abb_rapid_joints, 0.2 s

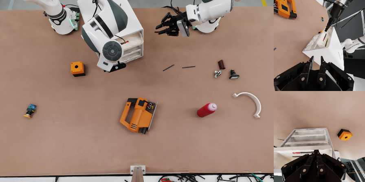R joints 38 26 3 -90 11 85 19, 354 -133 233, -54 -17 -83, 33 -94 -2, 1. L joints -54 -27 8 -161 -81 143 46, 247 138 276, -9 -81 -57, -36 -51 78, 30. Camera 868 15 1010, -34 -1 -94, 1 100 -1
T_ROB_R: MoveAbsJ [37.9,26.5,3.3,-90.0,11.4,84.7,19.4], vmax, fine, tool0;
T_ROB_R: g_MoveTo 0.9;
T_ROB_L: MoveAbsJ [-53.6,-27.4,8.3,-161.2,-81.1,143.4,45.8], vmax, fine, tool0;
T_ROB_L: g_MoveTo 30.1;

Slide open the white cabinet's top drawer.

T_ROB_R: MoveAbsJ [39.1,21.5,2.7,-96.5,6.8,94.9,18.0], vmax, fine, tool0;
T_ROB_R: g_MoveTo 0.0;
T_ROB_L: MoveAbsJ [-51.3,-26.8,13.6,-159.5,-90.1,138.3,51.0], vmax, fine, tool0;
T_ROB_L: g_MoveTo 30.4;
